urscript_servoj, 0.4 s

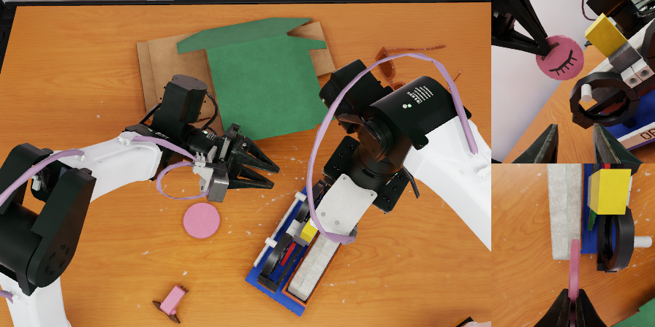R joints 31 90 86 -84 -3 -114, 231 -150 179, 0 7 -100, 56 82 5, 6. L joints -27 115 64 7 83 92, 280 -31 132, -38 -92 -9, -59 32 -74, 26. Camera -7 -6 850, 40 2 -92, 0 -100 -2
servoj([0.5455, 1.5776, 1.4955, -1.4579, -0.0579, -1.9887]) # right
rq_move(239) # right
servoj([-0.4773, 2.0075, 1.1227, 0.1227, 1.4408, 1.6071]) # left
rq_move(185) # left

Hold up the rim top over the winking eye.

servoj([0.5505, 1.5924, 1.4773, -1.4834, -0.0700, -2.0013]) # right
rq_move(255) # right
servoj([-0.4816, 2.0331, 1.1037, 0.1337, 1.4738, 1.5871]) # left
